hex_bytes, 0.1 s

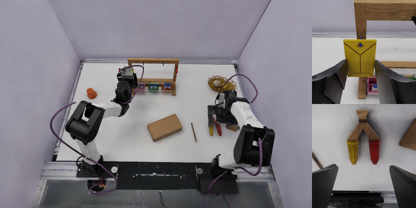R 354 902 386, 1 99 17, 100 0 -4, 90. L -146 793 641, 0 3 100, 100 0 0, 49. Camera 974, 1 87 50, 100 -1 0

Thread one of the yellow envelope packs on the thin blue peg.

8008008008008008000007FA802806800800800976
